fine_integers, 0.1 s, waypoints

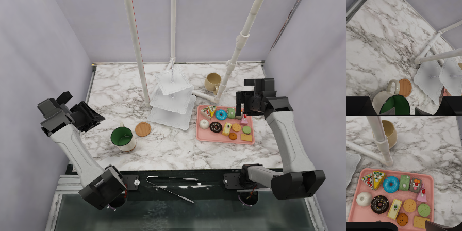R 264 -291 209, 58 1 -81, 1 -100 0, 74. L 211 344 243, 68 -23 -69, 31 -77 56, 32. Camera -167 42 961, 49 -1 -87, -1 -100 0
26444,-29125,20864,-29851,-165,-9556,7362,21075,34378,24313,24405,7022,8924,3227

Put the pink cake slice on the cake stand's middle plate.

22450,-28667,18664,-30529,-174,-7401,7364,21041,34368,24337,24420,7044,8940,3233
